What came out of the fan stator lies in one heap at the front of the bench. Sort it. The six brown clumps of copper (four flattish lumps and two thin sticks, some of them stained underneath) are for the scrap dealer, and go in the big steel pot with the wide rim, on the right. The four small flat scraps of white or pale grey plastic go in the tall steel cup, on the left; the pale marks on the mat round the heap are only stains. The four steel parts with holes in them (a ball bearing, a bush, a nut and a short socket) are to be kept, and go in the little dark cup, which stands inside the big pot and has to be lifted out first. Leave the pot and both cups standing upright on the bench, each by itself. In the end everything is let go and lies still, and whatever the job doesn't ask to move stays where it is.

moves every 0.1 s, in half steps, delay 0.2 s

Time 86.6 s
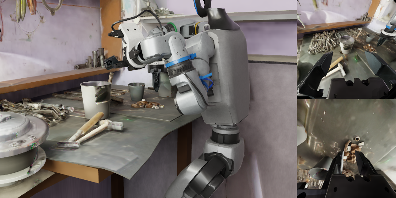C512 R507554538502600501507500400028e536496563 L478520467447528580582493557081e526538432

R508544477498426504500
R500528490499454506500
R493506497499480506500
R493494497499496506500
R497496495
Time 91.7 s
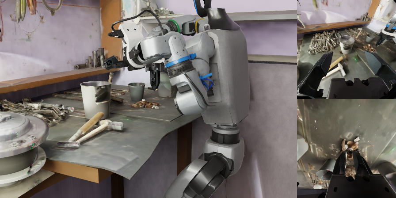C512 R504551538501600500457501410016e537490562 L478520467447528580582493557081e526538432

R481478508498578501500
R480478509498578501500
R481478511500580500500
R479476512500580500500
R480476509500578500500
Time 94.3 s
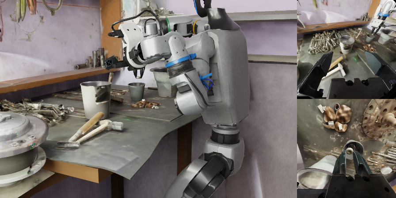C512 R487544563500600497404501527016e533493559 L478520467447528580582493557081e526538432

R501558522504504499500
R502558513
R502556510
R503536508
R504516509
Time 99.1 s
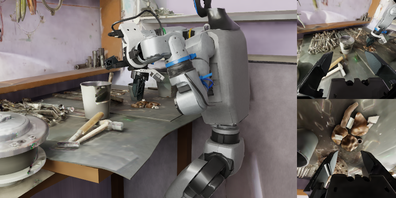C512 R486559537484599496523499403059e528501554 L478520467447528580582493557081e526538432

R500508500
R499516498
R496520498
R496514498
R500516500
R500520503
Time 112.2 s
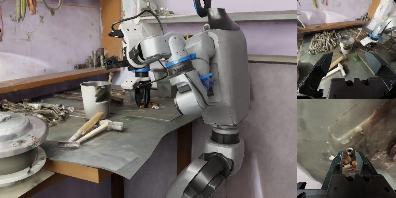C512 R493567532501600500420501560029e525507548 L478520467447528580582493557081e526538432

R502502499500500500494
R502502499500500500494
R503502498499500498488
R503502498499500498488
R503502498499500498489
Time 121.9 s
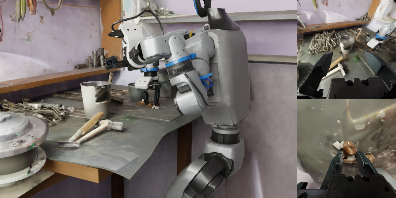C512 R501567536501600499408501538031e530503557 L478520467447528580582493557081e526538432

R500500500500502500470
R501470502
R501440502
R505404511497498502490
R509390523495498506490
R514386534492498510490
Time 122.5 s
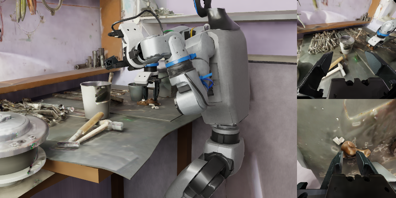C512 R500558538500600500408500539031e533497559 L478520467447528580582493557081e526538432

R517390535490496510490
R515410528491494509490
R508428526495496506490
R505464511
R499484506
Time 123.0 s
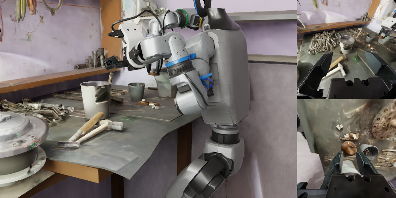C512 R503537547493600496408495540031e544484564 L478520467447528580582493557081e526538432

R497496502
R497496502
R497494502
R497496502
R496496501
R496496501
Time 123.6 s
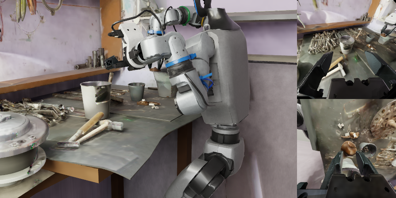C512 R504534548493600495408496539031e546482565 L478520467447528580582493557081e526538432

hold
hold
hold
hold
R511492526501500504490
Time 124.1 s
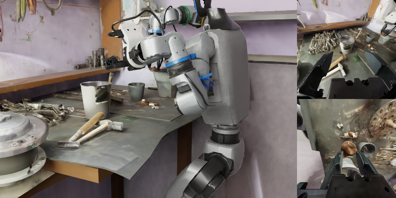C512 R503533548492600495408495539031e547482565 L478520467447528580582493557081e526538432

R522484553503500508490
R538480586503500508490
R547484599
R553490614
R553496621498494497490
R547502609498494497490
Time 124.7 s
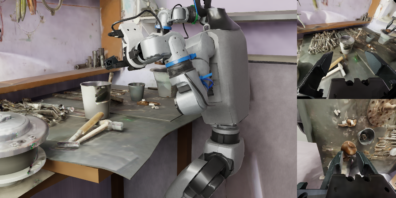C512 R511529567487599496409490541031e560482569 L478520467447528580582493557081e526538432

R542506598498494497490
R528534561497496495490
R519560533494498492490
R509586509491498491490
R503596500491498491490
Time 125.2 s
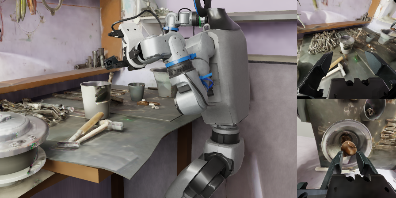C512 R519534585491599493408494539031e567487572 L478520467447528580582493557081e526538432

R502588496493498493490
R500574497494500495490
R500542497
R500518497
R500504497498500501514
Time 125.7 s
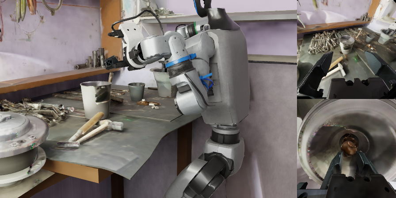C512 R520551585497599489408501538031e563492574 L478520467447528580582493557081e526538432

R500502497497500500512
R502502496497500500510
R502502496
R502504496
R503502498
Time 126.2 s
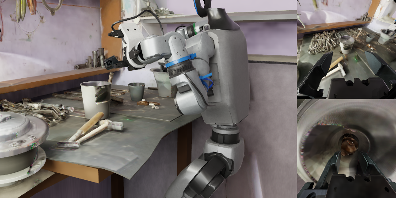C512 R519551585496599489407501538042e563493574 L478520467447528580582493557081e526538432

hold
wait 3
R498472501505512507500 L505502531498510501500
R497444502509522513500 L510506559497520500500
R494412502514530517500 L518512599494536499500
R490398500515530518500 L523518620493544497500
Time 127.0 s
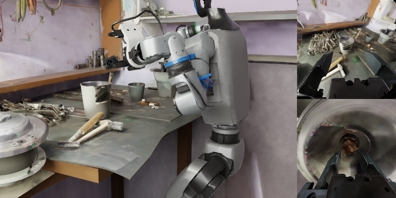C512 R520547586493599491410498544042e565491573 L478520471451527583585494552081e522538434

R494410499511522512508 L528520634492548499500
R496428498505512507508 L530524637490548497500e424496548
R497460500501504502505 L533528638488552496500
R497480502 L536528638488556496500
R498492504 L529530619486556498500
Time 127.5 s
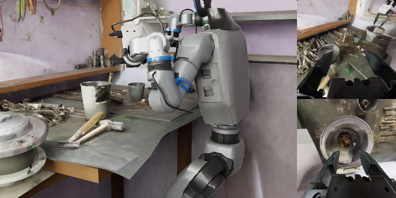C512 R519531585484599499417488555049e570485571 L482522497477530593597498524081e508539442

R496494505 L528532603483556500500
R496494505 L520534581481554501500
R496494505 L522530573481556504500e452448526
R497494502 L519534558479556505500e457450533
R497496502 L520532549480556507500
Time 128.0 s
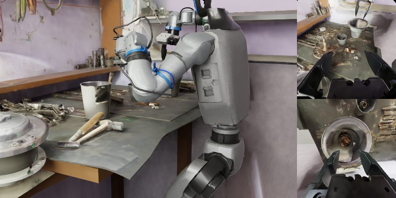C512 R519530586484599499418488556050e570485571 L489528522521542588598498478081e494532453

L517534542481554508500
L516532537481554511500
L515532536482554515500
L514530534483554517500
Re499488496 L512528531483552521500
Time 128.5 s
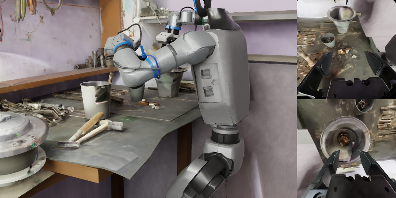C512 R519529586484599500418487556050e570484571 L493534531549554568582497443081e487524462

Re499488496 L509526530484552523500
R503506498 L505524528483550529492
R506510498 L500522527483546534492e502452572
L494520523483542541487e505442563
L495520521483540541491
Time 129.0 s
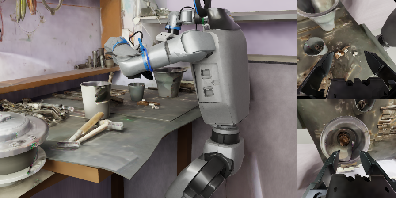C512 R519529586484599500418487556050e570483571 L496542538560573533551498414074e486518480

L498520518484536543485
L494516519486534546489
L488512518490530551483
L488510521491530553488
L488514521495528555482
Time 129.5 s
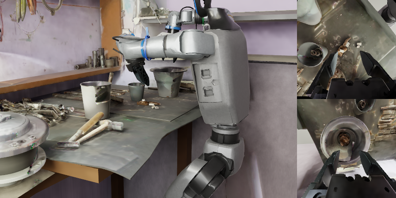C512 R519529586484599500418487556050e570483570 L496548541539592507525497403051e488509492

L487518524496530554487e521464534
L488528521501524546488e517472525
Re499490496 L494538516500520534494
Re499490496 L497526510501510519500
R503504500 L495502511504506512500
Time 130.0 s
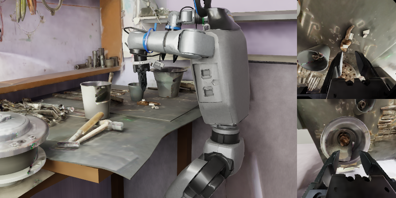C512 R519529586483599500418486556050e570483570 L494556544506600498507497400028e492505499

R501506502 L498488511505502507500
L501486512505502504500
R497496502 L501484512
L501484512
L500486510
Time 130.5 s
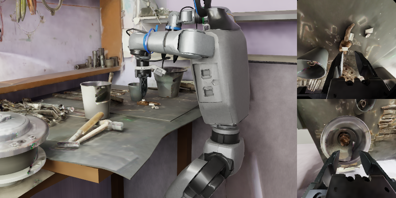C512 R519529586484599500418487556050e570482570 L494558544502600497505497400028e493506499

L500492507
L501496504
hold
hold
hold
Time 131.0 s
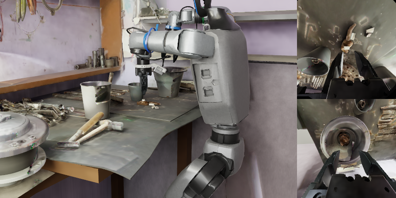C512 R519529586484599500418487556050e570482570 L494557545501600499504499400028e493505500

hold
L498506501
L497514502
L495522503
L491526501498502501500
L491524501
L493524500e506500508
L494526499e505500507
L498528494
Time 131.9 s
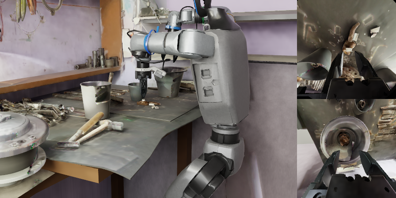C512 R519529586484599500418487556050e570482570 L493561546500600500502500400028e494507501

L498520494
L499512496
L499506496
L499504496
L499504496
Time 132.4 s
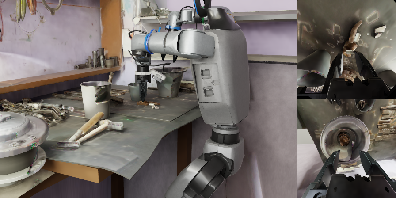C512 R519529586484599500418487556050e570482570 L493564547499600500502500400028e494507502

L498504497
L498504497
L498502497
hold
L500502500499500498494
L500502500499500498494
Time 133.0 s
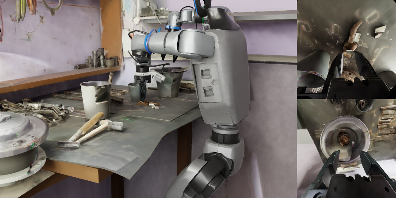C512 R519529586484599500418487556050e570482570 L493564546500600499503499400028e494508502

L500500500500500500488
L500500500500500500488
L500500500500500500488
L500500500500500500494
L500500500500500500494
